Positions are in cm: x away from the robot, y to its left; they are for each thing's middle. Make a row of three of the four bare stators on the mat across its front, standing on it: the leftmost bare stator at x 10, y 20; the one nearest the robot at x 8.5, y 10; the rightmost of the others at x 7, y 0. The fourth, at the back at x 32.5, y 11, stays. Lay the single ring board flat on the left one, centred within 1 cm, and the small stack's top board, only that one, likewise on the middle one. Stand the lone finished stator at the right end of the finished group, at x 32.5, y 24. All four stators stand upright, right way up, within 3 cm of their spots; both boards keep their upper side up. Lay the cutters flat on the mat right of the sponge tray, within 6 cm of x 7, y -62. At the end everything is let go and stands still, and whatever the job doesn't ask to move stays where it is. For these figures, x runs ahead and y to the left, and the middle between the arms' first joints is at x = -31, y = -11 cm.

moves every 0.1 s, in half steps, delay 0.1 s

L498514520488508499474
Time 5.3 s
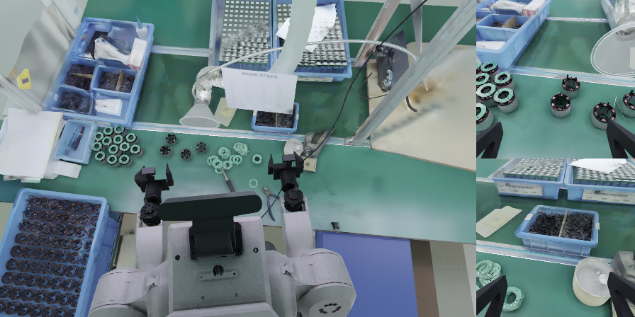C570 R540789357492533594600498509089e548782198 L415789345490533594600503509089e433783190

R506502497 L500532540476516500473
R506502497 L495530554470520501486
R502502496 L491524555470522503500
L493524550468522503500
L492526545467522505500
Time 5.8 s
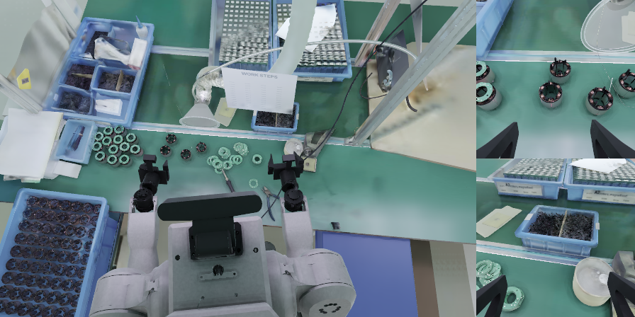C570 R540789357492533594600498509089e548782198 L415796354504554584600503493062e421786201

L496524544467522505500
L496524544467522507500
L490528545465524509500e197374629
L486540545455528512500e178330665
L477558552444532517500e174296705
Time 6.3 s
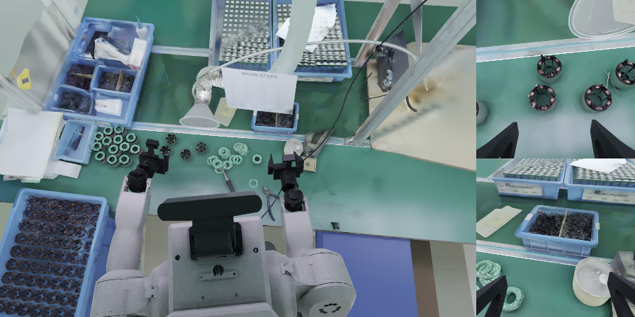C570 R540789357492533594600498509089e548782198 L419799362517568571597500477062e395782220

L463564557438532520500e187270732
L441562553438528524500e211260733
L420570545439522527500e247270714
L398576537443516529500e281282693
L385578532447510529500e310296671
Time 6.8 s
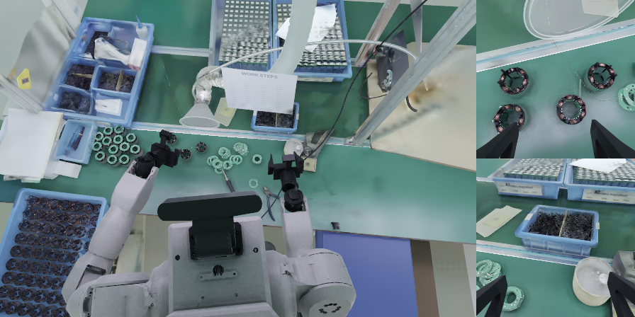C570 R540789357492533594600498509089e548782198 L430802369528575560592496461062e373771237

L375570525453504528500e334308647
L371564522459500526500e358322630
L373558523464498525500e379338613
L377552523470496523500e400356599
L387544524474496520500e418374587
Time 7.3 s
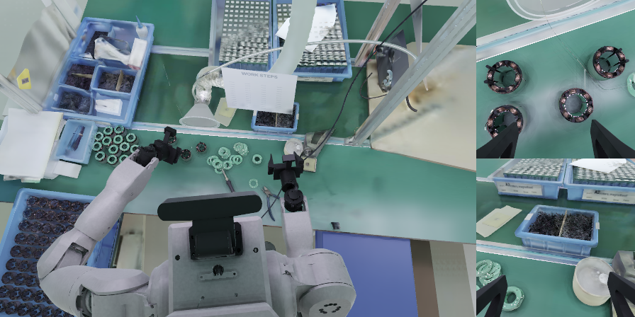C570 R540789357492533594600498509089e548782198 L427809371526585546590496456062e359757251

L399538523478496518500e435392576
L414528522485494515500e448408564
L430516520489494511500e462430547
L446506519493496509500e475452530
L462496517499496506500e486472517
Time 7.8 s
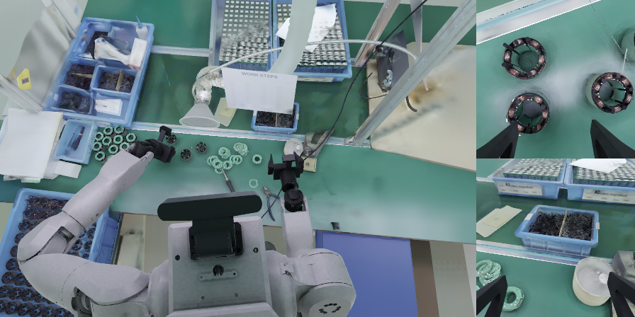C570 R540789357492533594600498509089e548782198 L417816372520591537590498457062e352745260

L485492513
hold
L502504498
L502506496
L502506496
L502504498
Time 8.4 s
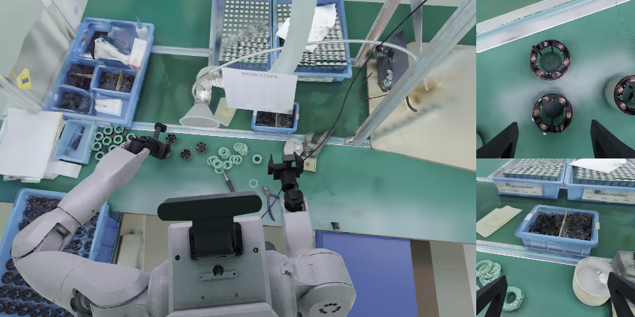C570 R540789357492533594600498509089e548782198 L414814375518590539591499458062e350742262

hold
hold
L496522500
L492538499
L492534497
L498530500e499488516
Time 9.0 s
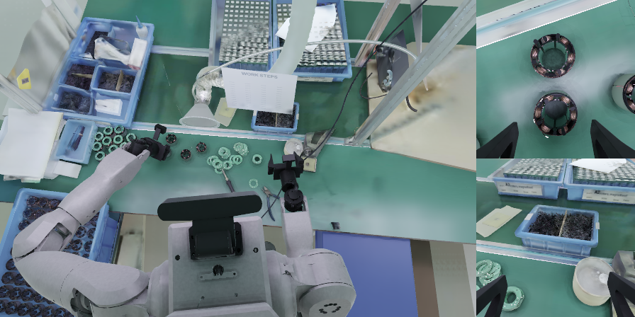C570 R540789357492533594600498509089e548782198 L411819374517591539591500459062e350742262

L506526505e498486522
L501516510
L494502524
L501506514
L505512507e501492516
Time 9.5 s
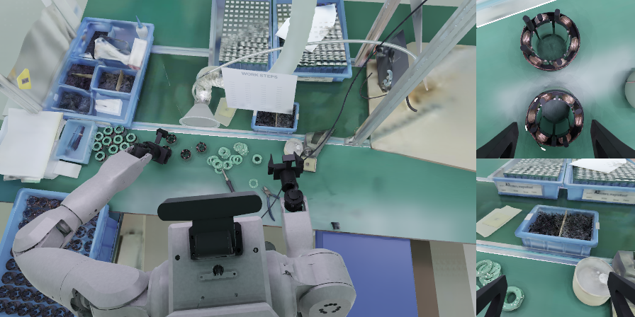C570 R540789357492533594600498509089e548782198 L412825374518591538591500459062e350741265

L505514507e500488518
L499510510
L497498516
L501498508
L504498504
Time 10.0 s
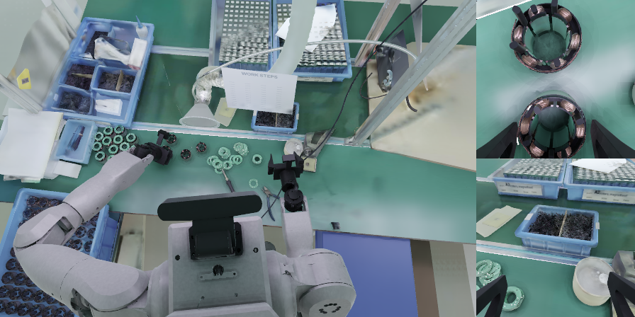C570 R540789357492533594600498509089e548782198 L413829374518591538591499458062e351741266

L501498506
L500498504
hold
hold
L500500502500500500470
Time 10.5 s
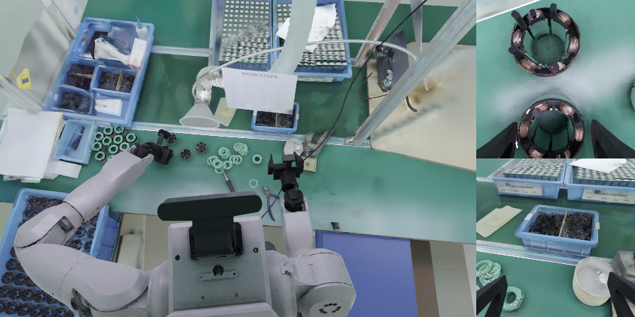C570 R540789357492533594600498509089e548782198 L413829374518591538591499458062e351741267

L500500502500500500470
L500500500500500500483
L500500500500500500489
L500500500500500500489
L500500500500500500489
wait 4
L499474494
L497446488
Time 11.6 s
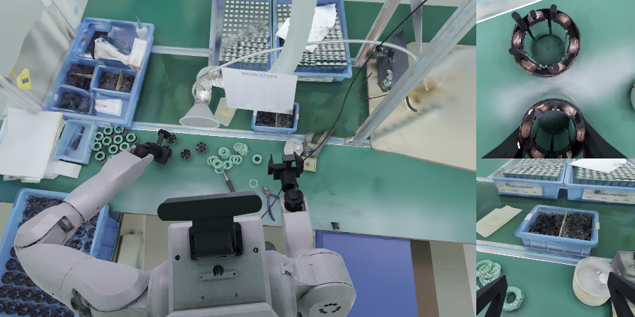C570 R540789357492533594600498509089e548782198 L413829374518591538591499458045e350740266

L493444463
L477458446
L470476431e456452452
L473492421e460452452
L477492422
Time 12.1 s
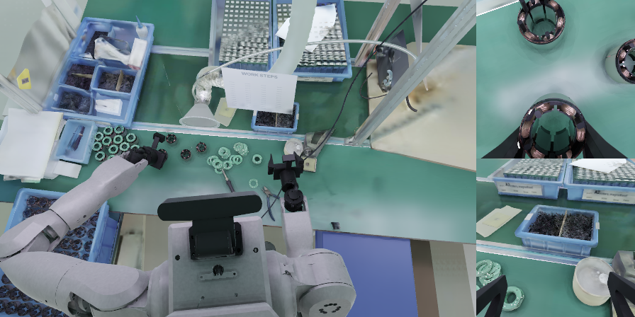C570 R540789357492533594600498509089e548782198 L411820361519591537591498458045e343732257

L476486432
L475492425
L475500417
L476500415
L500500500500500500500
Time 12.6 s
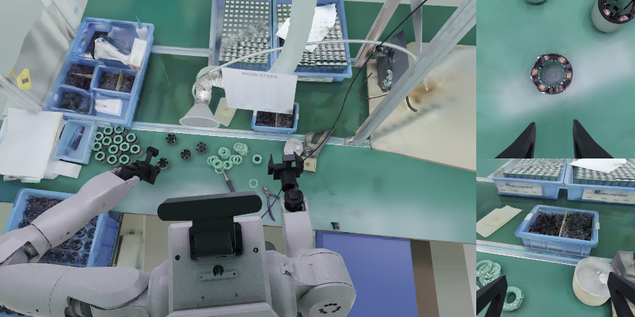C570 R540789357492533594600498509089e548782198 L407815348519590540591500458032e337724248

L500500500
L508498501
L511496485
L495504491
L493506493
